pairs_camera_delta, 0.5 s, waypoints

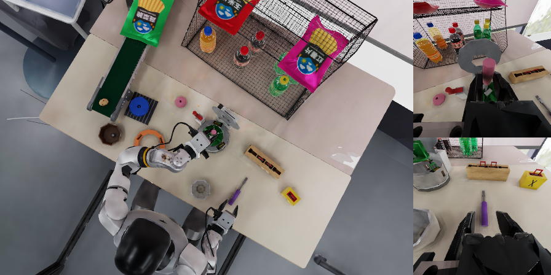R 93 250 1197, 47 -66 58, 83 55 -5, 37. L 25 -17 1098, 70 -56 44, 64 76 -4, 16. Camera 1268, 0 -9 -100

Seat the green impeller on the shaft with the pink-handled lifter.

R: rotation rx=+0.0 ry=+0.0 rz=+0.1 grip=+1 | L: position x=+0 y=-2 z=+16 rotation rx=+0.0 ry=+0.6 rz=-0.5 grip=-16
